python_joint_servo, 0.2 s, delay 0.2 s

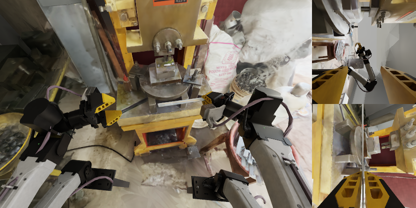R joints -12 54 35 -8 -55 -99, 291 -197 942, 67 70 -26, 35 2 94, 3. L joints -1 34 26 9 66 -91, 192 120 1004, 40 -92 1, -1 0 100, 70. Camera -26 -48 1353, 56 8 -82, 8 -100 -4
right.servo_j([-0.217, 0.947, 0.614, -0.148, -0.962, -1.732])
right.gripper.move(0.003)
left.servo_j([-0.014, 0.590, 0.450, 0.161, 1.148, -1.585])
left.gripper.move(0.070)

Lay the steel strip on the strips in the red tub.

right.servo_j([-0.414, 0.992, 0.676, -0.298, -1.032, -1.720])
right.gripper.move(0.000)
left.servo_j([-0.014, 0.590, 0.451, 0.160, 1.148, -1.586])
